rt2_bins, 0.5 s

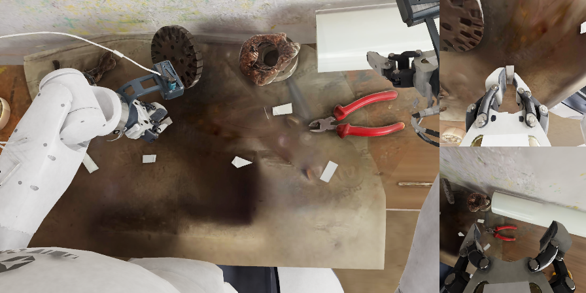R 447 -330 241, 76 24 -60, 29 -96 -1, 126. L 388 116 43, 16 -25 -96, -84 -54 0, 13. Camera 150 -199 850, 22 22 -95, 5 -97 -22

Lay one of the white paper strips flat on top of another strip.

0 128 128 128 128 128 128 0 115 84 129 127 127 80 239
